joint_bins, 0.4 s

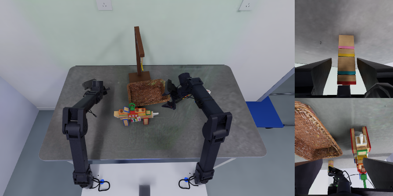R joints 10 115 103 -63 -38 -67, 411 -125 168, 7 69 -72, -99 13 3, 78. L joints -4 123 89 -11 -19 -21, 564 326 61, 65 30 -70, -42 91 -1, 45. Camera -92 -8 955, 56 -2 -83, -3 -100 1

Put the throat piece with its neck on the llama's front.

128 128 128 128 128 128 226 128 129 130 127 127 128 2
